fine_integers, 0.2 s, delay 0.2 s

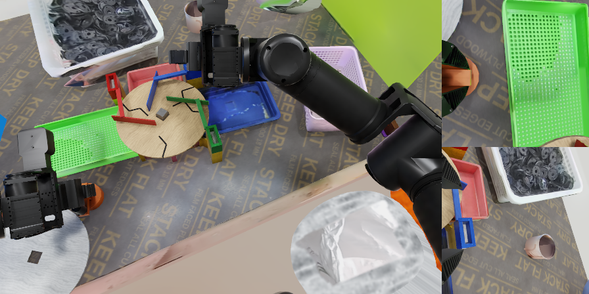R 657 -87 175, 72 9 -69, -11 -97 -24, 74. L 472 247 49, 37 -6 -93, -16 -99 0, 20. Camera 169 21 705, 41 -15 -90, -34 -94 0
65679,-8661,17494,-27193,2870,-11363,7351,47218,24684,4901,30446,-2380,5991,2010

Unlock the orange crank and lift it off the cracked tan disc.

69674,-9938,14896,-29607,1008,-11296,7406,47186,24644,4815,30463,-2425,5958,0
